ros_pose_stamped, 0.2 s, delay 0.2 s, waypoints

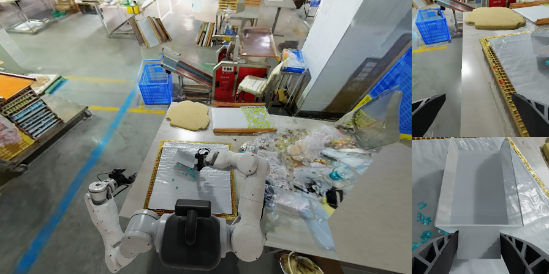R 507 42 146, 35 52 -78, 92 -34 18, 42. L 356 462 220, 79 -19 -58, -23 -97 0, 80. Camera -109 -45 1216, 63 3 -78, 7 -100 2
right_pose: {position: {x: 0.5073, y: 0.0419, z: 0.1464}, orientation: {x: -0.758, y: -0.563, z: -0.311, w: 0.110}}
right_gripper: {position: 0.0422}
left_pose: {position: {x: 0.3559, y: 0.4624, z: 0.2203}, orientation: {x: 0.883, y: -0.104, z: 0.455, w: 0.051}}
left_gripper: {position: 0.0796}

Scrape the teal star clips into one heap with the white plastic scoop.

right_pose: {position: {x: 0.4994, y: 0.1517, z: 0.1364}, orientation: {x: -0.756, y: -0.543, z: -0.314, w: 0.187}}
right_gripper: {position: 0.0000}
left_pose: {position: {x: 0.3568, y: 0.4629, z: 0.2203}, orientation: {x: 0.883, y: -0.105, z: 0.455, w: 0.051}}
